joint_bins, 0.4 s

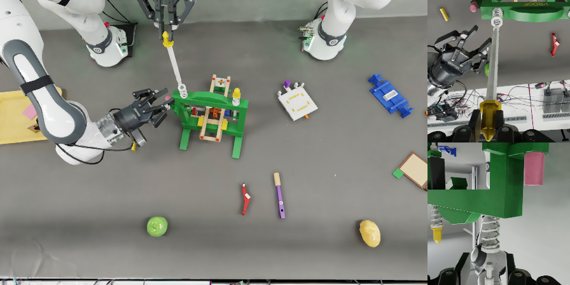R joints -11 27 28 -108 66 85 50, 427 -136 346, -57 82 -2, -82 -57 0, 37. L joints -33 29 -56 -56 56 90 115, 395 -90 578, 55 -12 -83, 16 99 -4, 16. Camera 827 39 1061, -32 -4 -95, 0 100 -4

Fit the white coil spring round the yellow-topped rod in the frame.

127 128 129 128 128 128 128 113 132 126 127 122 127 131 126 0
